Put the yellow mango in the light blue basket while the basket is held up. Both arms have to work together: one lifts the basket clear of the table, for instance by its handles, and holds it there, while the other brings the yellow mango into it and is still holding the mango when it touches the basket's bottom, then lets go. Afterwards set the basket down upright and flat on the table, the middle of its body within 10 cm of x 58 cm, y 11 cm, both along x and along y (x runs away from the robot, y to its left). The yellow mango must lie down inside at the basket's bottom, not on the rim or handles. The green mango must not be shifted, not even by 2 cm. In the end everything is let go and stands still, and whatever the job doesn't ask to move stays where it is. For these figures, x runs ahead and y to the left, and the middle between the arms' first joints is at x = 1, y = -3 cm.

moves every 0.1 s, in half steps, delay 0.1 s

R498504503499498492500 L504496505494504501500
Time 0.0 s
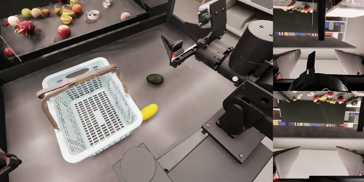C555 R521557341441505580420504441084 L421565265439510578422505438084

R495510504498498483500 L508494509486508502500
R492514507498496473500 L515486517479514504500
R490518510499494466500 L518484522474520505500
R486528515497488455500 L521482532465526506500
R482532516495484448500 L525480540461532508500
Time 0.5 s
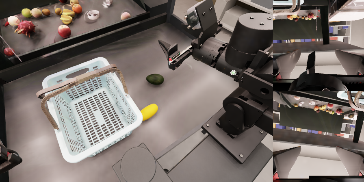C555 R520562342441520578424518438084 L423562268446522581416495445084

R480538520495480445500 L526482545459536506500
R478546521494476442500 L525486550459540506500
R479556524493472444500 L524490554461542508500
R478558526491470447500 L524494557462544506500
R479566527488464450500 L523500561464546505500
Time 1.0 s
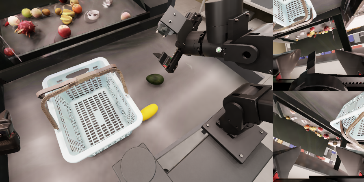C555 R516574347445552565450542424084 L427558280468547582405478476084

R480574525487462452500 L524502564466548504500
R484588521484458455500 L524510567469550504500
R485596519484456459500 L524514570472552501500
R487606513479452466500 L526522571473552499500
R491614508476448469500 L529528571474554498500
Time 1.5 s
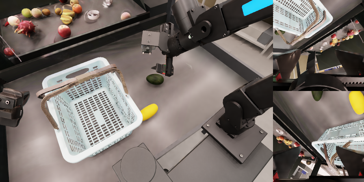C555 R512595353454580539493541409084 L431560296497569573405476519084

R498626496474446475500 L530540572477554494500
R504634485473446479500 L533548571479556491500
R509636472470448487500 L537558570481556488500
R513634464471450492500 L540566569483556486500
R518624451471456498500 L543572562487554485500
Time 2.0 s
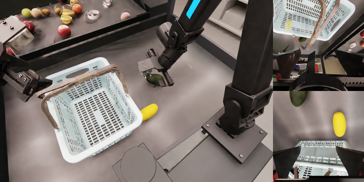C555 R513627352463593503537518409084 L436571315528580554421487559084

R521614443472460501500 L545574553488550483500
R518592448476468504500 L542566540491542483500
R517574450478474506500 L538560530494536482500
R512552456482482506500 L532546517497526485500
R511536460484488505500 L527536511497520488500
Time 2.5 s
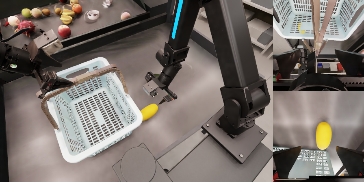C555 R517650344466591478560504420084 L442587327550579535444499583084

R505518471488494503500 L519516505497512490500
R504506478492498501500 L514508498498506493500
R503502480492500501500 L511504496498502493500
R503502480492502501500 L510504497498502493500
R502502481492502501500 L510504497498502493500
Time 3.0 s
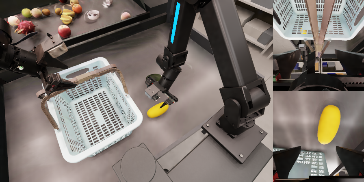C555 R518653342466590475564502423084 L444590328554578532449501586084

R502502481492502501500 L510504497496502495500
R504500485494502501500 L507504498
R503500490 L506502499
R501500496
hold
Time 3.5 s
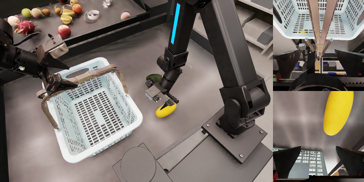C555 R518654339465589472563501422084 L445590328556577530449503586084

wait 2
R522500504 L502506501
R542498508500504500500 L504514501
R569498509498506499500 L505524504
R581498510500506500500 L506530505
R587514509501506498500 L508534506
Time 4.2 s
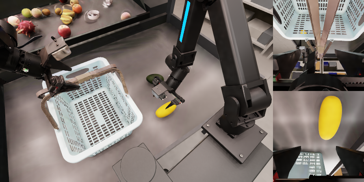C555 R527653341463589473558500419084 L446593328556577530450503587084

R583530504501504498500 L508536506
R539552490 L506536505
R496566482 L506532505
R476560482502494497500 L504526505
R479548491 L504520505
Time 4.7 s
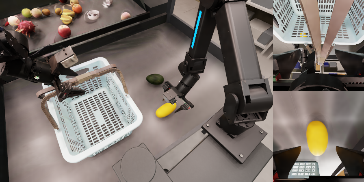C555 R537663340462589474556500417084 L448601329557577530450503587084

R487532497 L500514503
R491520498 L499510502
R496510499500500500460 L500508500500498500460
R497504500500500500460 L498506499500498500460
R498500499500500500460 L500504500500498500460
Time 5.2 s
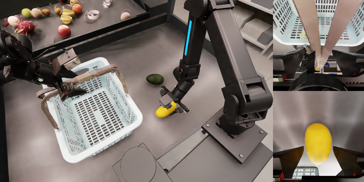C555 R534670339463589475556500417062 L449603330556577530450503587060

R500500497500500500460 L499502502500498500460
R500500497500500500460 L497502500500498500462
R500498497500500500460 L500502497498500499473
R500500497 L501502496498500499473
R500500500 L500502497500500500473
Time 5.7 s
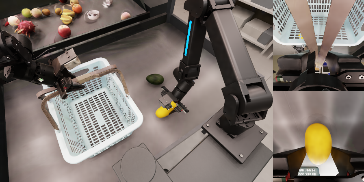C555 R534670338462589475556500417054 L449603330556577531450502586027

hold
hold
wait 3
R503482502 L500488497
R508464506 L498474499
R510440513 L498450499
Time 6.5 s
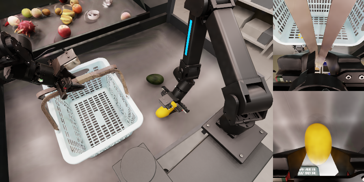C555 R534668338462589475556500417054 L448603330556577531450502586027

R511424511 L502426504
R505402506498508499490 L491400518506488495490
R499386504498516499490 L479388530512476494490
R480380500498524499490 L455408538512464494490
R464378495497528500490 L438432540511458496490
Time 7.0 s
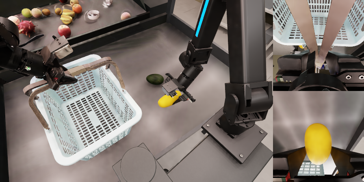C555 R535645341461590479550501413054 L445590329552579532441506581027

R441384487496532502490 L428460540510456497490
R430390483496534502490 L427468542510456500490
R420400479494538501490 L430466547513456500490
R413406478496540499490 L431464550516458499490
R407410476497542500490 L433464547516462499490
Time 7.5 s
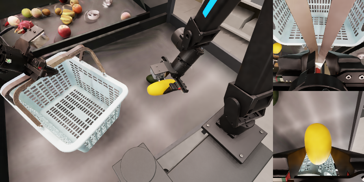C555 R520618337457589488529501404054 L428588334536581546417506555027

R408414479498542499490 L433466547516466499490
R407418483498544499490 L441468543514472501490
R404418486500544500490 L448468541514478501490
R395422494502544501490 L465466536514486501490
R387428498502542501490 L474466533514492501490
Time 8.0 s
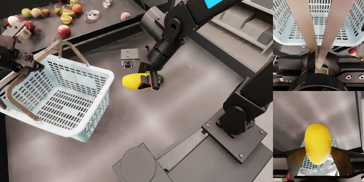C555 R497599329456590499502499400054 L416588338523581553406505533027

R380440508502540501490 L487466530514498501490
R378452514503538500490 L492466527514500501490
R382472522504534501490 L494468523514502501490
R385484527505530504490 L494468523514502501490
R404496532505522504490 L494468523514502501490
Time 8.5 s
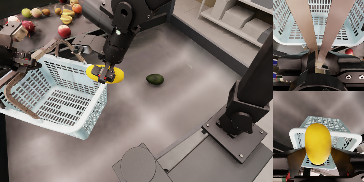C555 R469590329459591509477499403054 L414588339522581554405505530027

R417498532505514504490 L494466523516502502490
R439500529505508504490 L497470520514502501490
R453498524505504504490 L500478513510502500490
R471492518508504503490 L502484507
R482490514508502503490 L499488504
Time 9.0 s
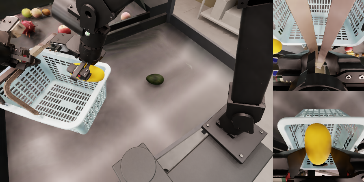C555 R455592332460591511470498405054 L413585341522579558405503531027

R487488510506502505490 L498494503
R487488513506502505490 L499496502
R487488513506502505490
R487488513506502505490
R490490510505502504490
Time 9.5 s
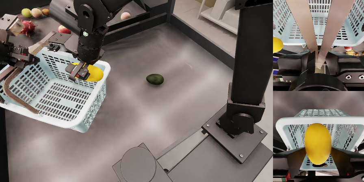C555 R454591333460591512470499405054 L413584342522578559405503531027

R492494507
R496498505
hold
hold
hold
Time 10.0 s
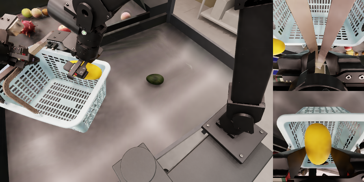C555 R453591334459590514469500405054 L413584342522578559405503531027

R488512503
R477524507
R464540510
R456546511
R450560509
R447570509
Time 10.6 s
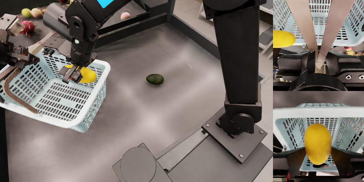C555 R445599336459590514469500405054 L413584342522578559405503531027

R454582504
R463588502
R465592496
R464590495
R455586496
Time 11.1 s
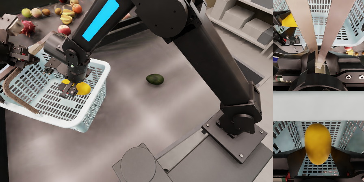C555 R435620337460590514469500405054 L413584342522578559405503531027

R449584501
R453582502
R460580499
R473574499
R483568499
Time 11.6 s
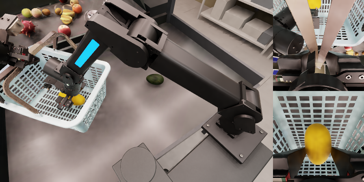C555 R424640337459590514469500405054 L413584342522578559405503531027

R493556499
R497546500
R498530499
R498522499
R504516498
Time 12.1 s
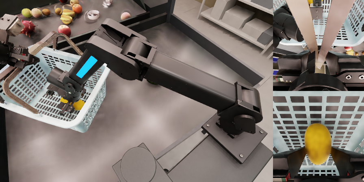C555 R421650337458590514469500405054 L413584342521578559405502531027

R508516496 L504500501
R511516496 L506498499
R511516496 L504498501
R514516495 L506500499
R512516494 L506498499
R511514496 L504498501
R510512497 L504498501
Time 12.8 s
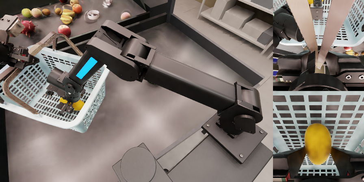C555 R421651337457589514469500405054 L412585341521578559405502531027

R510510497 L503496502
R510508497 L502496504
R508508499 L502494504
R508506499 L502494504
R507506498 L502494504
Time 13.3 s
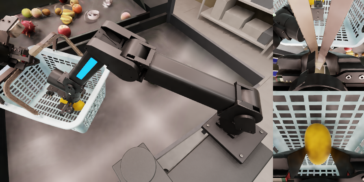C555 R421651337457589514469501405054 L413585341521579558405503531027

R507506498498498499524 L501494506
R507506498498498499524 L501494506
R507504498498498499519 L502496504
R488486503 L494506498
R484484501 L489508494496498505490
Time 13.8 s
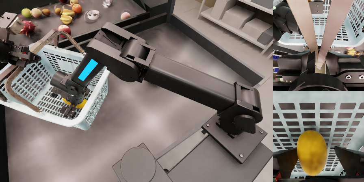C555 R424654337461591514469501405077 L414584342524577560405504532027

R486484502 L489508494496498505490
R488486503 L491508495
R493472502 L491508495
R500462500 L494506495
R510442500 L495504496
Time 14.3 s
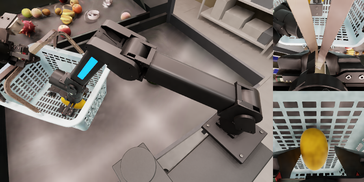C555 R423651336459590513469500405077 L413584342522577559405503531027

R518434499 L500504497
R537418498 L501504498
R552410498
R560404501
R564404502
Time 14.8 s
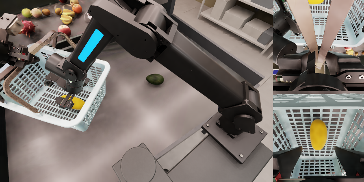C555 R430631336458590514469500405077 L413584342522578559405503531027

R558400504
R549396505
R555406507 L500510500
R568422510 L502518501
R580448524 L500532503
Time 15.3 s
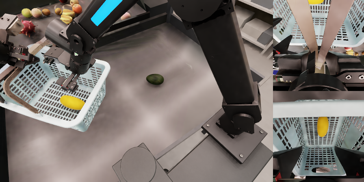C555 R442605338457589514469500405077 L413585342522578559405503531027

R585462534 L499540504
R587488555 L498552506
R583504570 L498558506
R574516578 L499556507
R563516575 L499548504
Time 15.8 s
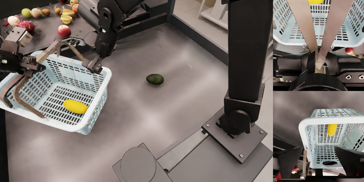C555 R462600350459590514467500405077 L413595342522578558405503531027

R548514563 L499536504
R543518552 L499530504
R530512533 L499522504
R520506526 L500516503
R507502511 L500510503502500501536
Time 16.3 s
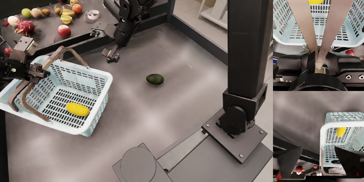C555 R473602364458590514468500405077 L413602342522578559405503531027

R504504501 L502508501500500500536
R501504496 L501508498498500499528
R501504496 L501518488493498499508
R501504496 L501522486493498499500
R501504496 L498522486493498499500
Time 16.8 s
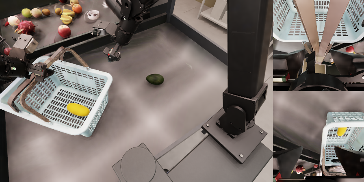C555 R474602366458589514469500405077 L413601344522576562405501532061

R501504496 L499518489493498499500
L497514490493498499500
L498512493
L498508496
L498504499
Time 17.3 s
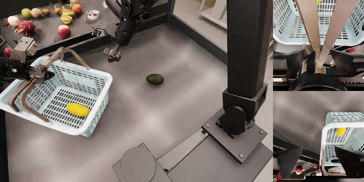C555 R474602365458590514469500405077 L413602343522577559405503531061

hold
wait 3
L498486496500500500508
L499470492500500500508
L495444486502500501517
L494424482503500502513
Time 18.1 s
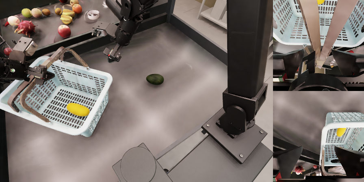C555 R474602365458590513469500405077 L413600341522578558405504531072

L490412474502502501508
L490408467
L494416465
L499428466
L499448472
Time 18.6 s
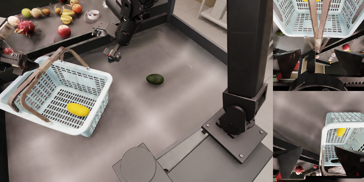C555 R474602365458590513469500405077 L409581335520578559405502530083

L500458477
L504474488
L505482496
L504488501
L504490501
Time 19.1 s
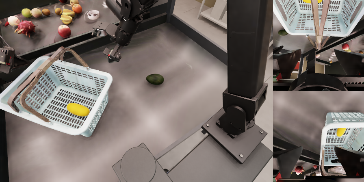C555 R474602365458590513469500405077 L409576331521579558405503531083

L504492501
L504492501
L504492501
L503496500
hold
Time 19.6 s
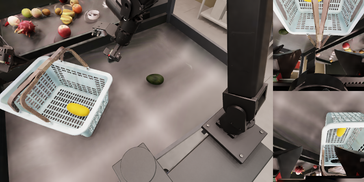C555 R474602365458590513469500405077 L409575331522578559405503531083

hold
hold
hold
hold
hold
